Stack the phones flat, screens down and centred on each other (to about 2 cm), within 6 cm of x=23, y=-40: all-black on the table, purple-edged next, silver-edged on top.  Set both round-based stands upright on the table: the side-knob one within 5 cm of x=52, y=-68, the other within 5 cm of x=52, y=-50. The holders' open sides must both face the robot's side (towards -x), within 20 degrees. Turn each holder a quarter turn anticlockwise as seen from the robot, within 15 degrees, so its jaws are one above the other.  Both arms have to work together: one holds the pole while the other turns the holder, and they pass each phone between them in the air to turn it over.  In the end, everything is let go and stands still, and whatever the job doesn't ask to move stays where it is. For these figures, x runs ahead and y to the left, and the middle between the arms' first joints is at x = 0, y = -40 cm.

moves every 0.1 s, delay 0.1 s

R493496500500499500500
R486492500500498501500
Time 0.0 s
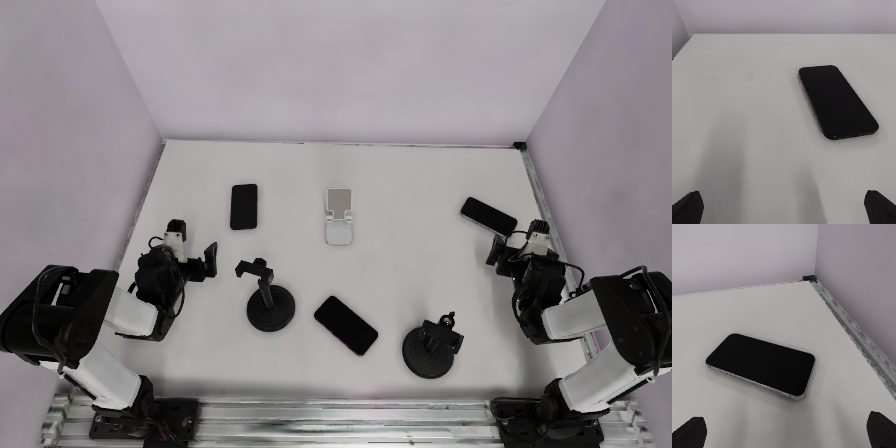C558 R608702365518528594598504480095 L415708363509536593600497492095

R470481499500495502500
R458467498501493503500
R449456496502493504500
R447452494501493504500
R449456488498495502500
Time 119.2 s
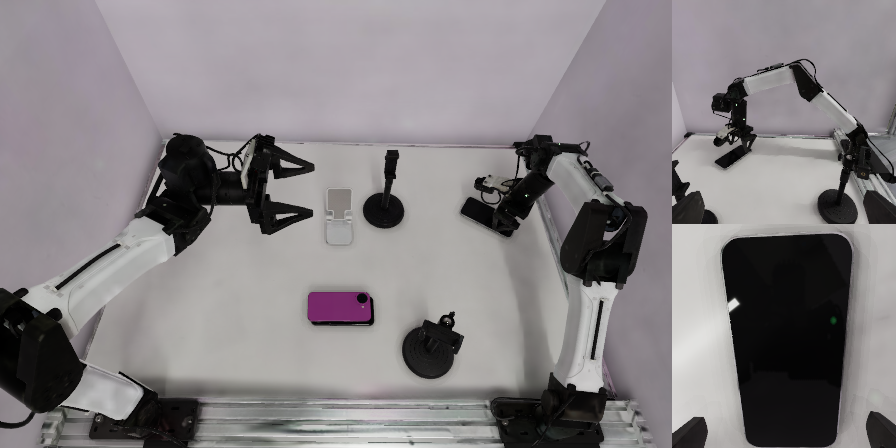C558 R609716391486599508556502583094 L489629343600500501501499400094

R501506502
R500505502503499501500
R500505502503499501500
R500505502503499501500
R500502504503499501500
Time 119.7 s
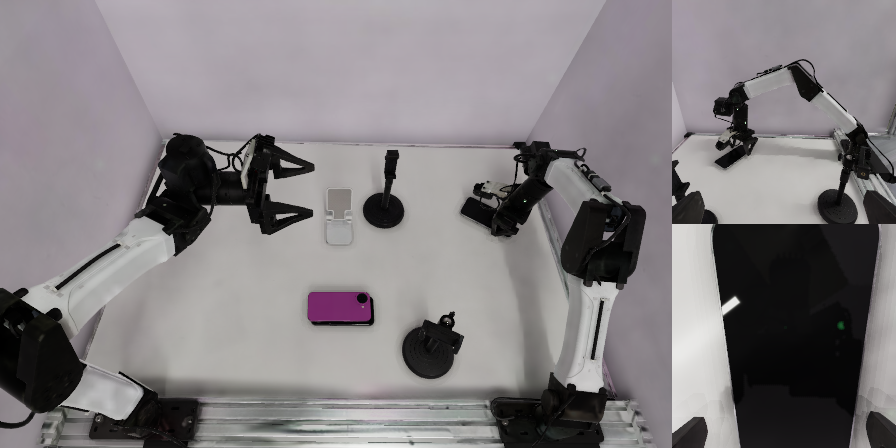C558 R610721390486599507555502583094 L489629343600500501501499400094

R499501505504499501500
R499502504503499501500
R498503503
R498501503
R500500500500500500500
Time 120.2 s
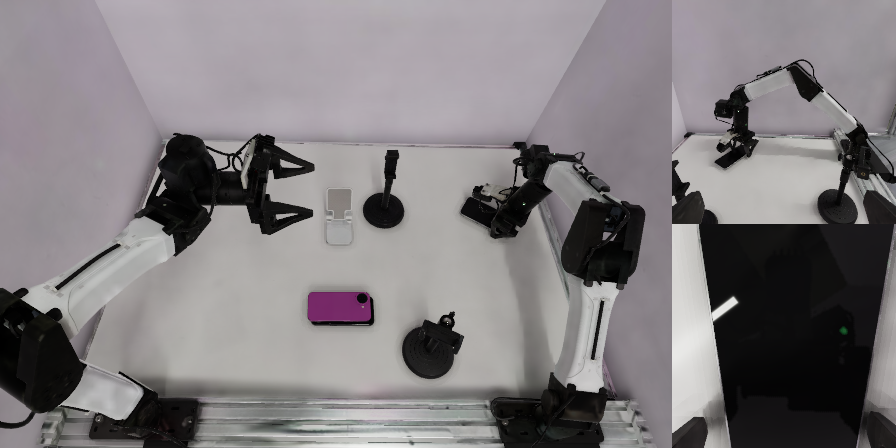C558 R610723390486599508554501584094 L489629343600500501501499400094

hold
hold
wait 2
R500499500
R500499500500500500464
R500499501500500500464
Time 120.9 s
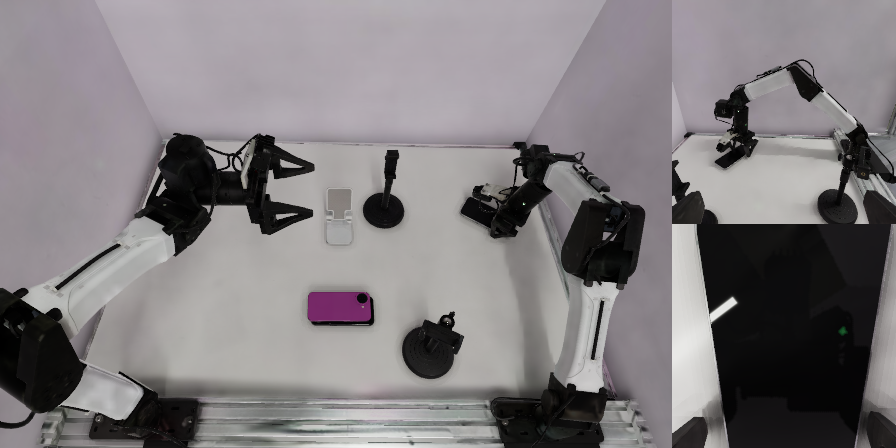C558 R610723390486599508554501584082 L489629343600500501501499400094

R500499501501500500477
R500499501500500500488
R500499501500500500488
R500499500500500500488
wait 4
R500494501 L499505502
R500489501 L497509504
R496479500501500502490 L494520507
R492468500502500503490 L492532511
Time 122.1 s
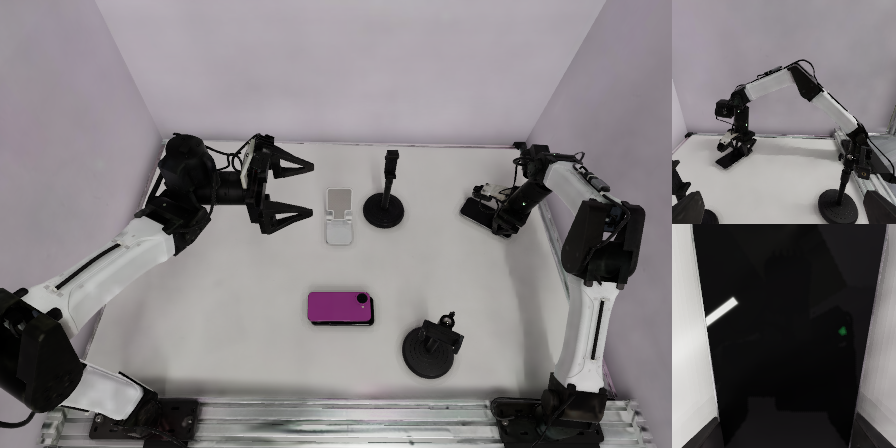C558 R610722390486599508554501584071 L488630344600499502502499400094

R479461500505500508490 L493539511
R467454500509500512490 L495538510
R465453502510500513490 L498526505
R456451500512500516490 L502514501
R449454502514500518490 L506508499502502499500
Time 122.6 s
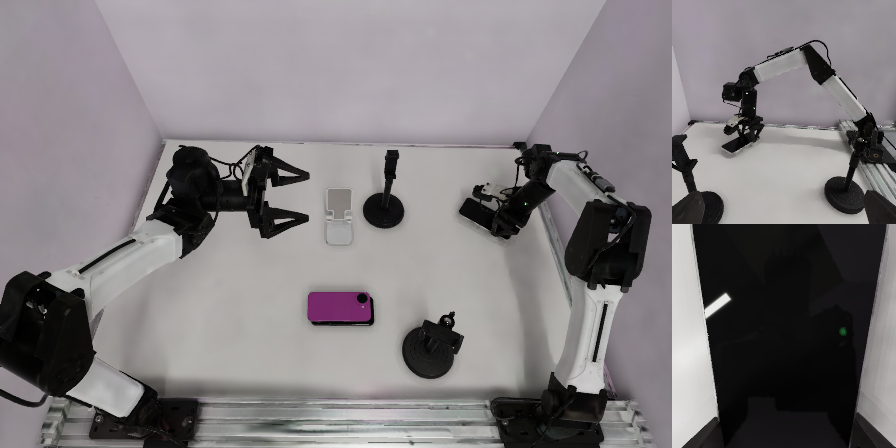C558 R605716387479597508554505584071 L486641349600500502502497400094

R445460497513500520490 L509507498
R443460497513499521490 L513506498
R443458499515499522490 L515503498
R444457499516498522490 L518499497
R443457497516497523490 L515496498
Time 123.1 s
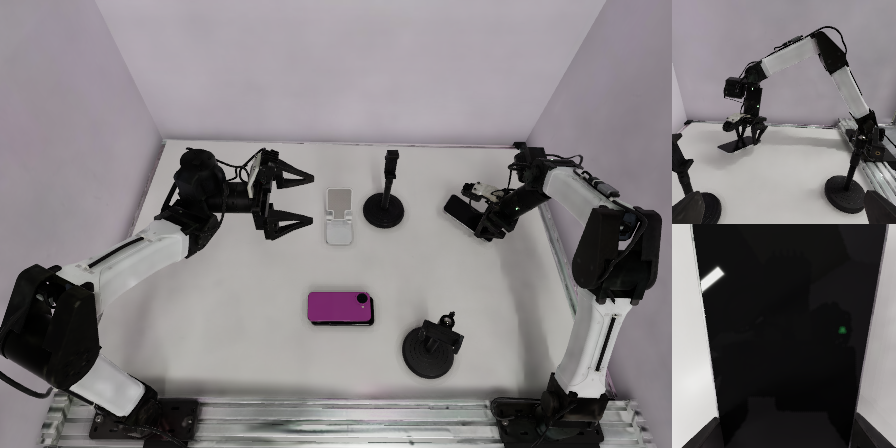C558 R590711380462592513553510584071 L489644348600501500500496400094

R442456497516497523490 L512494500
R442457497515496524490 L510495501
R441456496515496525490 L508496501
R441455496515496525490 L507497501
R443455496515496525490 L505497501
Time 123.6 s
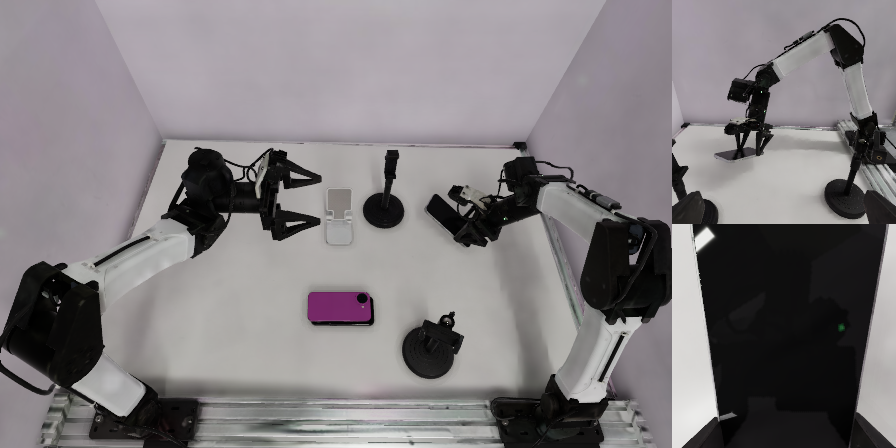C558 R573706374444581518548513587071 L492643348600500500500497400094

R443451497516495525490 L505497501
R443448498516495526490 L505497501
R447448499516495526490 L505497500
R447445499516494526490 L505497500
R447442499516493527490 L504497500
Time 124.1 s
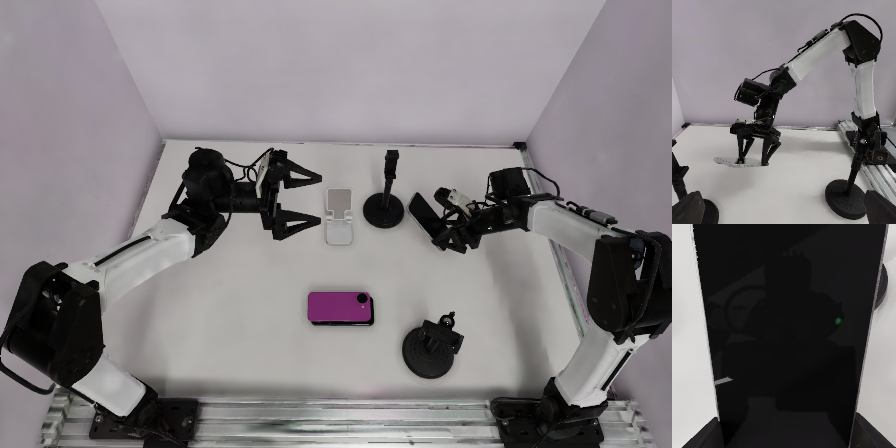C558 R558699369429567523543515589071 L492643348600500500500497400094

R449441499515493526490 L504497500
R449437498515492526490 L504497500
R450434496515492526490 L505497500
R451434495515491526490 L505497500
R452432492516490526490 L504498500
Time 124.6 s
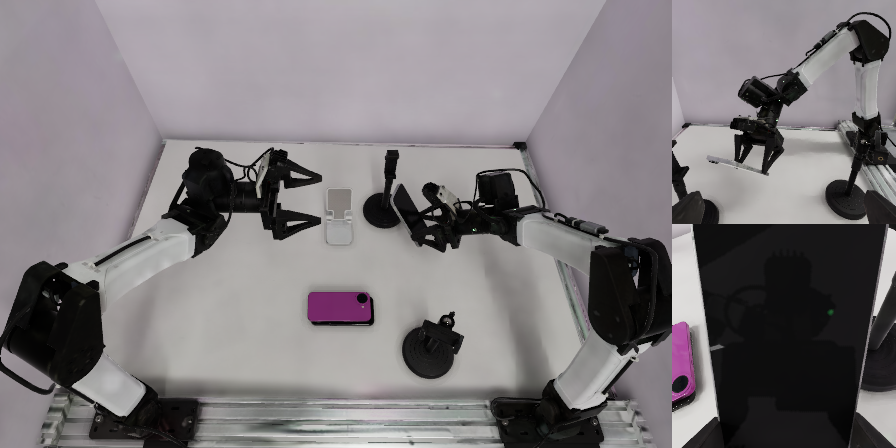C558 R543690367416548524536518591071 L492642348600500500500497400094

R452431491516489526490 L503499500
R454430488516489525490 L503499500
R454428486516489525490 L503499500
R455429483516488524490 L503499500
R456430481516488524490 L503499500
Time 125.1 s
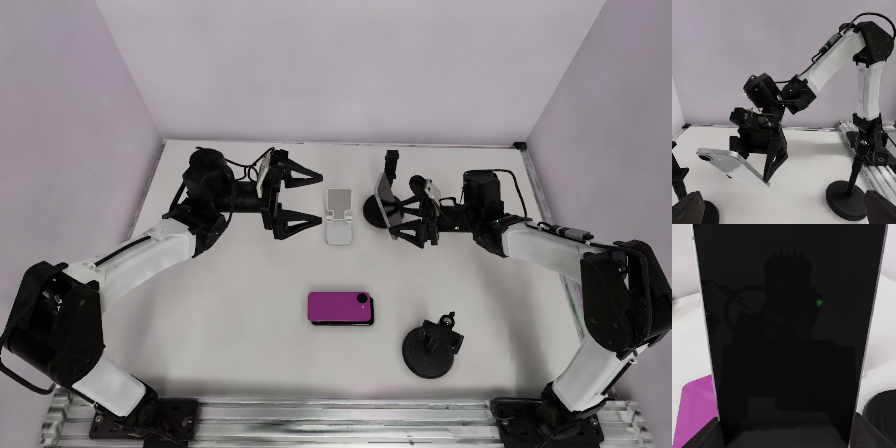C558 R528678364406527521526517595071 L492642348600500500500497400094

R457433479516488524490 L502499500
R458437477516488523490 L501498500
R460444477515488522490
R471458482512491517490
R476462484511492516490
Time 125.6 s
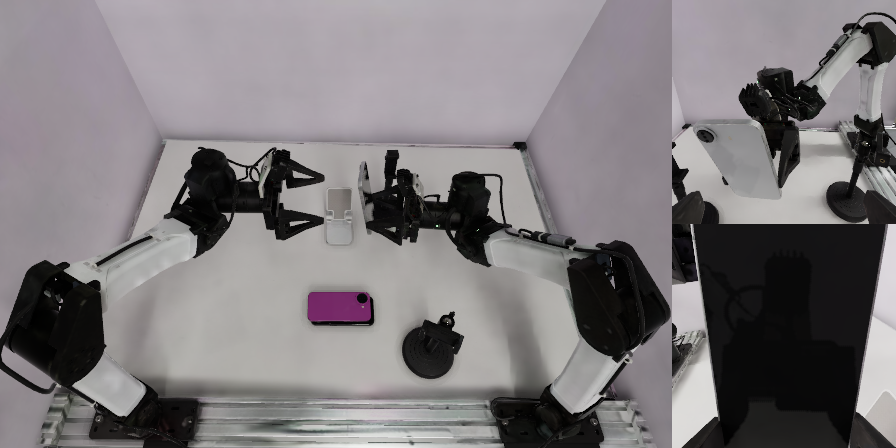C558 R514664357401506511512512599071 L493642348600500501501498400094

R480460485511494515490
R479459484512494515490
R479461484511494514490
R482463486511495513490
R486465490510496512490
